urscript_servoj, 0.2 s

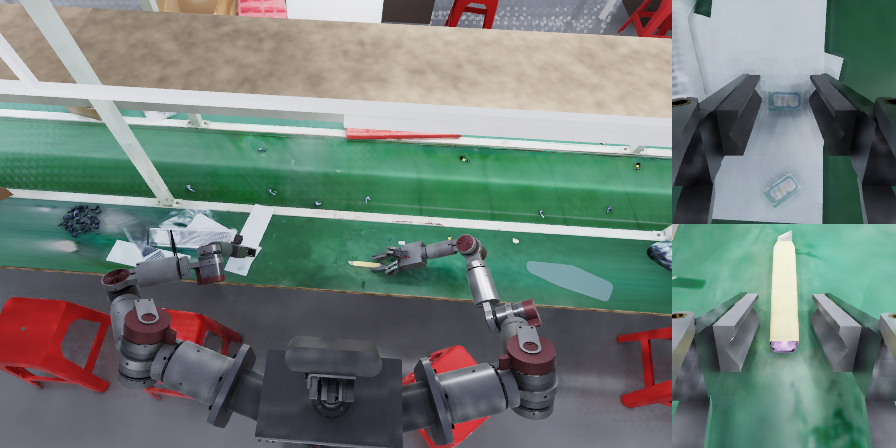R joints 142 -67 -109 -38 83 80 -85, 470 -125 17, 3 77 -64, 100 -4 -1, 36. L joints 41 45 -21 -105 -38 73 -67, 487 363 24, 44 -7 -90, -17 -99 0, 34. Camera -141 -7 1375, 49 3 -87, 7 -100 1
servoj([2.4801, -1.1761, -1.9003, -0.6647, 1.4481, 1.3957, -1.4755]) # right
rq_move(143) # right
servoj([0.7126, 0.7844, -0.3713, -1.8369, -0.6684, 1.2662, -1.1617]) # left
rq_move(151) # left

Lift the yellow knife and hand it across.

servoj([2.4805, -1.1758, -1.9010, -0.6647, 1.4491, 1.3947, -1.4756]) # right
rq_move(228) # right
rq_move(150) # left
